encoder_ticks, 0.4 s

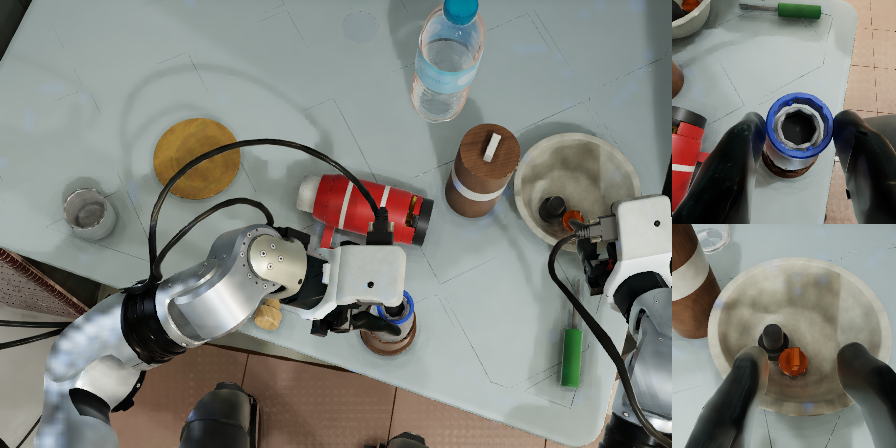R joints -28 -45 -6 11 16 50 38, 390 -256 84, 79 26 -55, 31 -95 1, 33. L joints -54 24 -34 -14 -22 67 -53, 265 -57 128, 3 -74 -68, -100 -4 1, 35. Camera 87 -28 937, 30 4 -95, 15 -99 0
1725,1539,1982,2172,2230,2618,2475,33,1433,2322,1662,1886,1795,2808,1442,35

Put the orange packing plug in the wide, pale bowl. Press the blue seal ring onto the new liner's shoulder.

1728,1531,1973,2148,2237,2641,2478,34,1466,2319,1640,1892,1811,2774,1456,23
